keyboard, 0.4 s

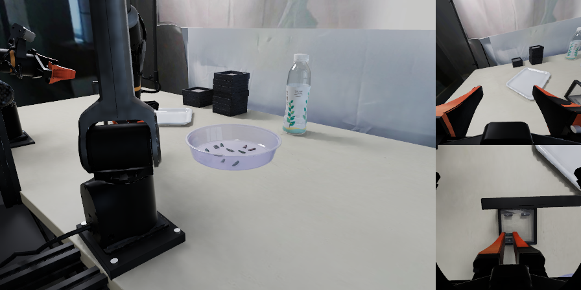R -226 254 721, -17 97 18, 72 0 70, 17. L -444 112 895, 63 21 74, 72 17 -67, 100. Camera 289, 0 36 93, 100 0 0

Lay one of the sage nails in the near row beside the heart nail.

R> w1 x3
